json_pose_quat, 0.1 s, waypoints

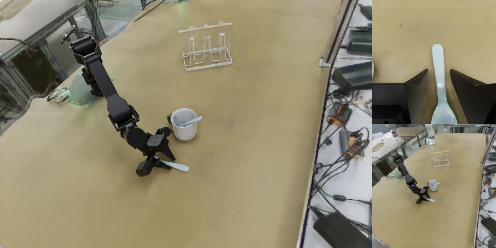R 481 -233 16, 68 5 -73, 6 -100 -1, 36. Camera 799 -608 766, -34 56 -76, 91 41 -10
{"arm": {"position": [0.481, -0.233, 0.016], "rotation": [0.015, -0.930, -0.027, -0.367], "gripper": 0.036}}

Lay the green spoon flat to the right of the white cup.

{"arm": {"position": [0.480, -0.233, 0.034]}}
